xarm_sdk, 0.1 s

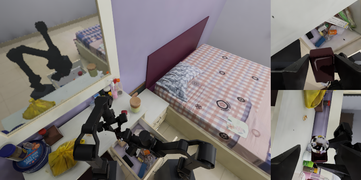R 176 134 123, 34 91 -24, 3 24 97, 64. L 221 160 123, -23 -29 -93, 26 -94 23, 37. Camera -97 46 885, 64 -1 -77, -2 -100 0
right.set_servo_cartesian([176.0, 133.6, 123.1, 103.8, 3.3, 160.4])
right.set_gripper_position(632)
left.set_servo_cartesian([220.5, 160.0, 122.6, 166.3, 17.1, 11.1])
left.set_gripper_position(369)

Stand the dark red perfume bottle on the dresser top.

right.set_servo_cartesian([176.2, 134.0, 123.1, 103.8, 3.3, 160.4])
right.set_gripper_position(577)
left.set_servo_cartesian([220.5, 160.1, 122.5, 166.3, 17.1, 11.1])
left.set_gripper_position(296)
